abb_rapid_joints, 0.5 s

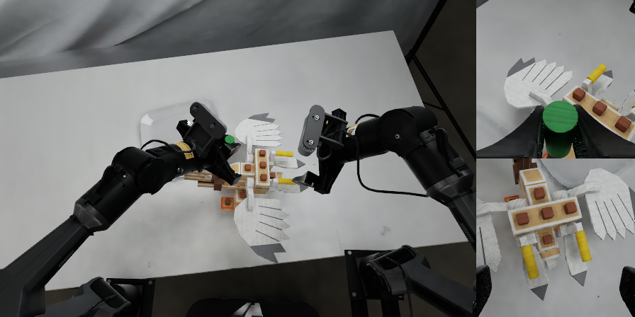R joints 16 68 -61 25 68 -56, 222 -144 254, 24 48 -84, 92 -40 3, 98. L joints -36 80 -63 -18 32 23, 268 2 259, 43 -61 -66, -81 -58 1, 19. Camera -20 -13 840, 40 1 -92, -11 -99 -6
T_ROB_R: MoveAbsJ [15.7,68.2,-61.2,24.9,67.9,-55.9], vmax, fine, tool0;
T_ROB_R: g_MoveTo 98.4;
T_ROB_L: MoveAbsJ [-35.7,80.2,-63.1,-18.2,32.0,22.7], vmax, fine, tool0;
T_ROB_L: g_MoveTo 19.0;

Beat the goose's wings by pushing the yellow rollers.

T_ROB_R: MoveAbsJ [15.4,68.7,-61.2,25.5,67.9,-56.2], vmax, fine, tool0;
T_ROB_R: g_MoveTo 99.8;
T_ROB_L: MoveAbsJ [-24.6,81.6,-64.6,-52.2,38.0,64.6], vmax, fine, tool0;
T_ROB_L: g_MoveTo 0.0;
